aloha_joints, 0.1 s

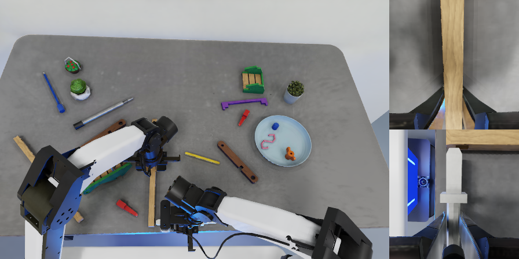R joints 59 92 53 -38 -7 -32, 146 -26 32, -2 25 -97, 100 4 -1, 13. L joints -38 118 85 -56 -1 -39, 308 65 16, 0 -1 -100, 4 -100 1, 16. Camera 3 -1 842, 48 -7 -88, -1 -100 8
[-0.661, 2.054, 1.486, -0.975, -0.014, -0.684, 0.19, 1.038, 1.597, 0.918, -0.658, -0.116, -0.567, 0.15]

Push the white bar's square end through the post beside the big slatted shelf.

[-0.661, 2.054, 1.486, -0.975, -0.014, -0.684, 0.00, 1.039, 1.616, 0.902, -0.618, -0.107, -0.563, 0.00]
